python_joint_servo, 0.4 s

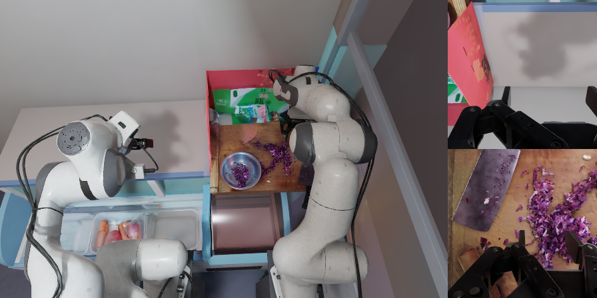R joints -5 40 0 -88 0 97 -4, 557 -297 95, -51 6 -86, 5 100 4, 52. L joints 3 -64 9 -160 4 126 4, 345 314 405, 48 0 -88, -3 100 -2, 87. Camera -102 -1 1136, 51 2 -86, 0 -100 -2
right.servo_j([-0.092, 0.694, 0.008, -1.533, -0.003, 1.697, -0.078])
right.gripper.move(0.052)
left.servo_j([0.057, -1.110, 0.153, -2.798, 0.062, 2.192, 0.074])
left.gripper.move(0.087)

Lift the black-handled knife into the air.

right.servo_j([-0.090, 0.621, -0.019, -1.656, -0.016, 1.592, -0.036])
